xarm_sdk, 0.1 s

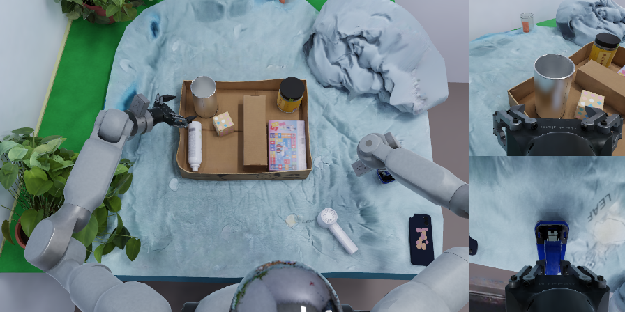R 502 -480 57, 18 -54 -82, 95 32 -1, 25. L 681 220 141, 58 -58 -57, -71 -71 0, 100. Camera 4 60 1302, 40 0 -92, 1 -100 0
right.set_servo_cartesian([501.7, -480.1, 57.2, -179.3, 34.8, 109.3])
right.set_gripper_position(206)
left.set_servo_cartesian([680.8, 219.9, 141.3, 179.6, -55.0, -44.7])
left.set_gripper_position(839)

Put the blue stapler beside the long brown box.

right.set_servo_cartesian([508.5, -472.5, 106.6, -179.7, 33.9, 113.2])
right.set_gripper_position(116)
left.set_servo_cartesian([680.7, 219.9, 141.3, 179.5, -55.1, -44.7])
left.set_gripper_position(849)
